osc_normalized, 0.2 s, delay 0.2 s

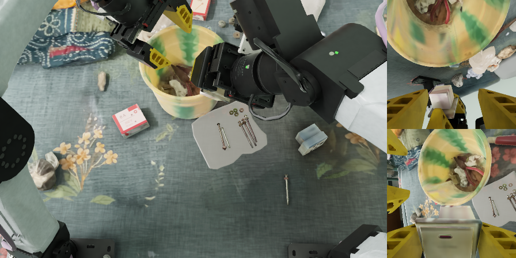R 268 -24 209, 36 48 -80, -3 -85 -52, 54. L 333 48 218, -10 -60 -79, 81 -52 29, 58. Camera -6 -7 690, 37 4 -93, 3 -100 -3

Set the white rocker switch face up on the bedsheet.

[-0.113, -0.001, -0.079, -0.107, 0.064, 0.065, 0.19, -0.019, 0.086, 0.022, 0.128, -0.083, -0.027, -0.25]
